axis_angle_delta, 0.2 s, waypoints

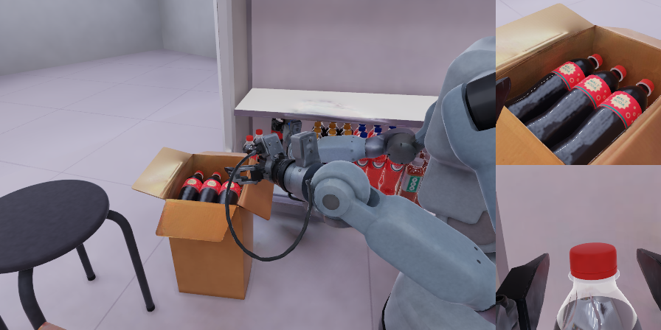R 749 -305 237, 78 -61 10, -62 -79 0, 56. L 422 340 396, 93 -24 -28, -25 -97 -1, 101. Camera 7 821 769, 55 -66 -51, -77 -64 0

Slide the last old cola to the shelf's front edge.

right position: 0.3 -0.2 0.0; rotation: 0.30 0.07 -0.95 0.1; gripper: 5.3
